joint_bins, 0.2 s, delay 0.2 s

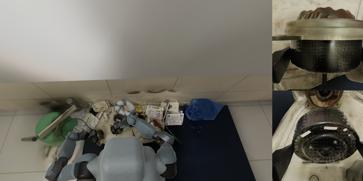R joints -39 76 -30 74 -15 -11 -55, 312 160 100, -14 63 -76, 95 31 8, 93. L joints 73 -40 -12 -66 -8 -15 59, 268 330 45, 13 -65 -75, -94 -33 12, 92. Camera 32 -42 1548, 45 -3 -89, -4 -100 1

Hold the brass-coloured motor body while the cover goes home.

130 127 125 128 131 127 130 201 125 124 132 121 133 134 126 190
